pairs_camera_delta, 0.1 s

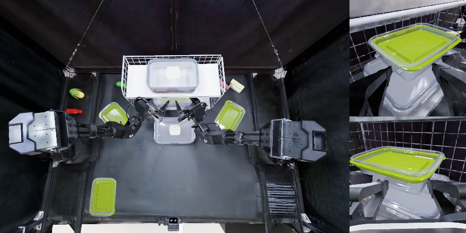R 36 -85 706, -50 -82 28, 87 -48 12, 57. L -58 -90 708, 64 -72 27, 76 63 -16, 60. Camera 771, 0 -22 -97

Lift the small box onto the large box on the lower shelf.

R: position x=-3 y=+8 z=-4 rotation rx=+0.2 ry=-0.4 rz=-1.5 grip=-1 | L: position x=+3 y=+9 z=-6 rotation rx=+0.4 ry=+0.8 rz=+1.0 grip=-1
